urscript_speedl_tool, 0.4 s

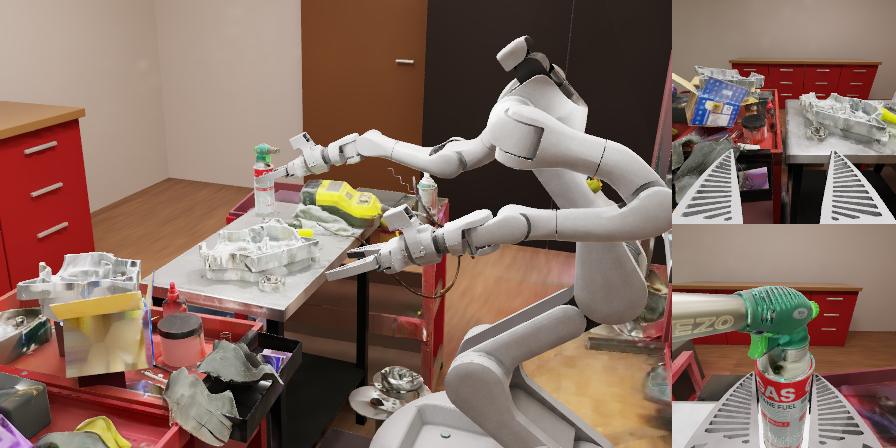R -237 668 2283, -86 38 34, 37 1 93, 71. L 12 650 1507, -86 37 35, 37 -1 93, 119. Camera 797, 0 34 94, 100 0 0

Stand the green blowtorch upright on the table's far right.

speedl(in_tool([-0.014, 0.002, 0.005, 0.00, 0.00, 0.00]), a=5) # right
rq_move(192) # right
speedl(in_tool([0.000, 0.000, 0.000, 0.00, 0.00, 0.00]), a=5) # left
rq_move(3) # left
